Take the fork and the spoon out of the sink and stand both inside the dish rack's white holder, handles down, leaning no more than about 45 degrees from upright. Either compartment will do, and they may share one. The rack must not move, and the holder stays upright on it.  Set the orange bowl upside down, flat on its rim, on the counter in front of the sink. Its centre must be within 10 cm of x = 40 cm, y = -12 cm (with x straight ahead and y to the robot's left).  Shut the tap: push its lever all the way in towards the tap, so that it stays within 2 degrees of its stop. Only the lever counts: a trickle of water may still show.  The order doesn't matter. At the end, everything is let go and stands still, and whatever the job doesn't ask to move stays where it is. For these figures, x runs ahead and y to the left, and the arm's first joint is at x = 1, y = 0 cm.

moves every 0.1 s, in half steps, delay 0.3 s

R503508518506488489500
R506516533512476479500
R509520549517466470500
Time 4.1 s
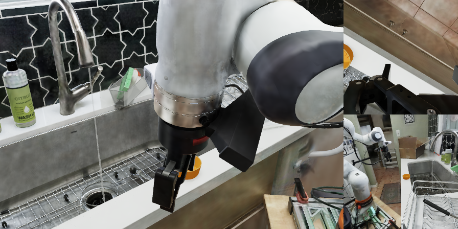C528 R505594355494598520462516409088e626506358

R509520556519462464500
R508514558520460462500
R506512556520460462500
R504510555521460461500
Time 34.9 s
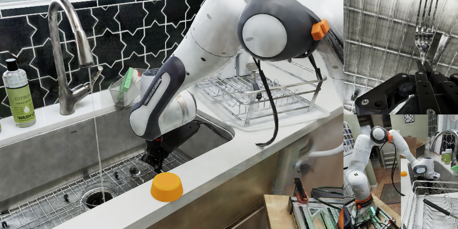C528 R493663462503600507439507421005e552525389

R519356531504462473495
R521360538503460471495
R523360542501458473495
R526364547501458473495
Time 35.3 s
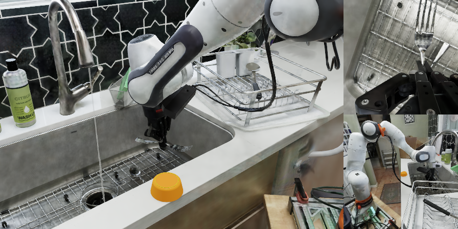C528 R497640465517598509456516412005e561517385

R528366548501456473495
R533370552501456473495
R534372556503454474495
R541378561503454474495
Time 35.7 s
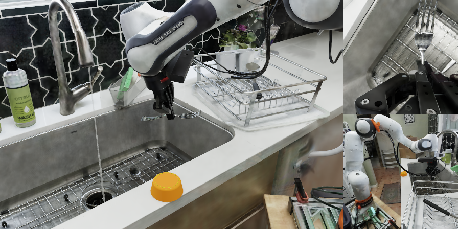C528 R504618471530594515477522405005e567513385

R545382562500454474495
R552388566500454474495
R554392570500454474495
R560400572501452473495
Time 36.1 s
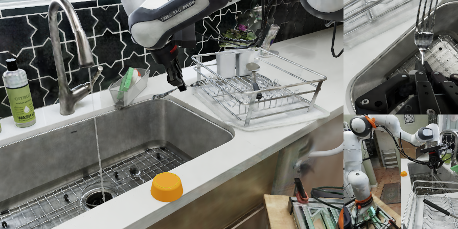C528 R513598480540589523500525403005e573511385

R565406573500452472495
R558422565500456474495
R550438559499458476495
R542452550499462479495
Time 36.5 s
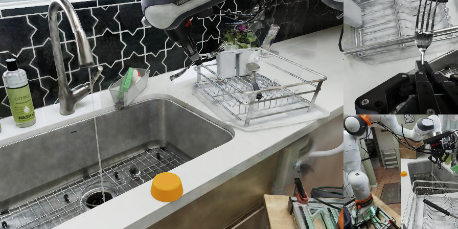C528 R526581491547581534524524406005e579509385

R540462545499462479495
R539468547500460477495
R532476544499462482495
R531480548502458481495
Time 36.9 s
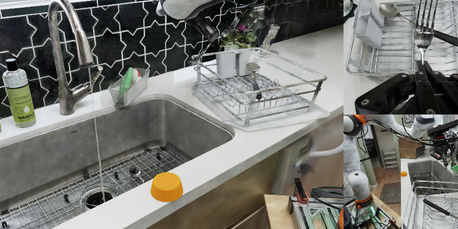C528 R538570501552574542543520412005e585507385

R531484551501456480495
R519490541501462486495
R514494537501458483495
R506492533501456483495
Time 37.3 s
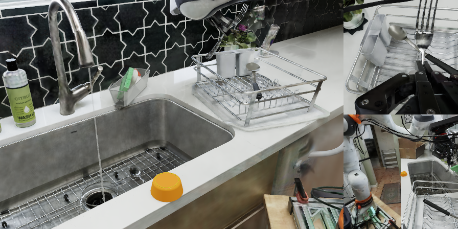C528 R549564508556566550557513419005e590506384

R497496529500460484495
R500480531499462486495
R504462539500460484495
R495468532499466492495
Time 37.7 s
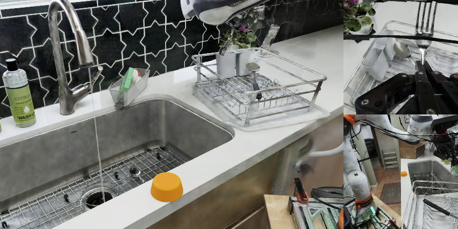C528 R556561514556558559569506428005e596505384

R485482519500474497495
R474498507499482502495
R465504505499484502495
R462506505499486502495
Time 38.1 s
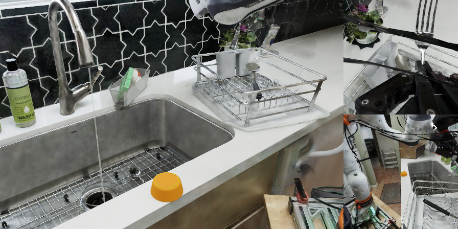C528 R562556518554554565577500436005e601504383

R462506505500486503495
R469504503500490503495
R479502504499492502495
R490500502
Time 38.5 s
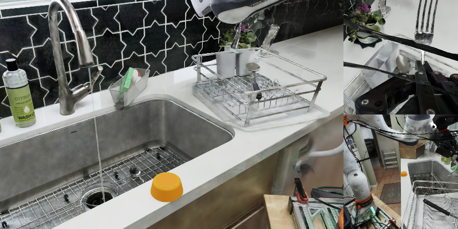C528 R561556519551554567579499439005e603504383

hold
hold
hold
hold
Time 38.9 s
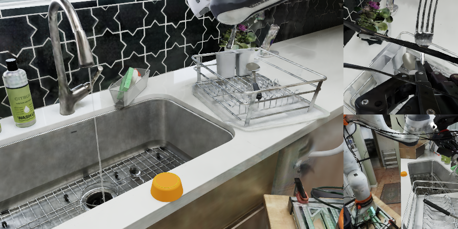C528 R558556519548554569582500443005e602504382

hold
hold
hold
R510500526506494499495
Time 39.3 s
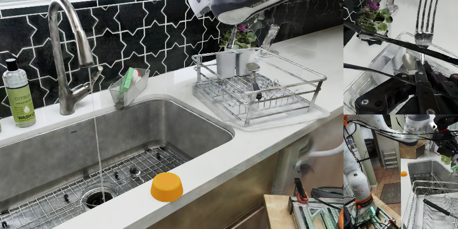C528 R558556519548554569582500443005e603504382

R523500554511488499495
R535500575517484495495
R543496586519482495495
R542492591522482495495
R538488590521482496495
R537484591523482498495
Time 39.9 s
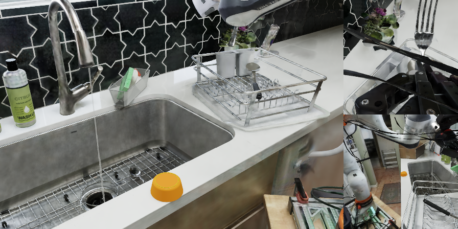C528 R560555526543551574586502448005e603504383

R534482594523482498495
R533476596524484496495
R534476602524484496495
R531480605525484494495
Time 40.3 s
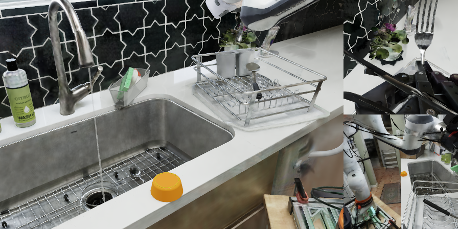C528 R567554538535544583591505459005e603504385

R530484606525484494495
R526508601528484494495
R521530592528482494495
R509530569521488496495
